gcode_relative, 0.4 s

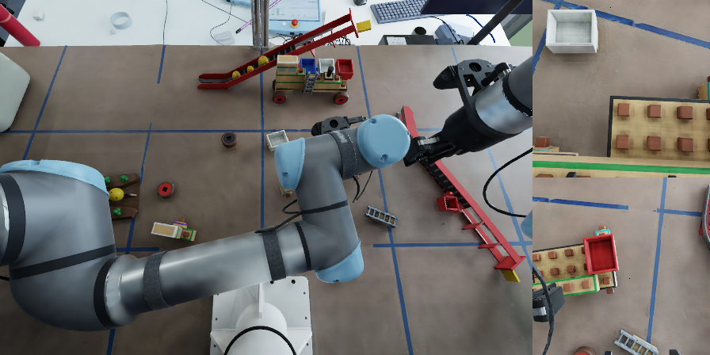R 367 -349 259, 1 0 -100, 10 -99 0, 52. L 393 -173 105, 19 4 -98, 23 -97 0, 78. Camera 184 -5 699, 32 -2 -95, -3 -100 1

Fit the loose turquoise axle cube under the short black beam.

T1 G91 G1 X0.0 Y0.0 Z0.0 A0.0 B0.0 C0.0 S51.3
T2 G91 G1 X5.0 Y1.4 Z-0.3 A0.1 B-0.1 C0.0 S37.0
